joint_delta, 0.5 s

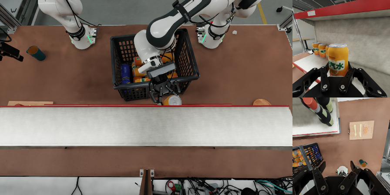R joints -2 -4 -1 -88 3 77 1, 489 -544 510, -12 4 -99, -7 -100 -3, 89. L joints -25 29 -32 -92 96 101 -118, 656 111 393, 89 38 -24, 40 -91 6, 66. Camera 830 11 1019, -32 -1 -95, 0 100 -1

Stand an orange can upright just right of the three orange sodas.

L502616581616618544510459
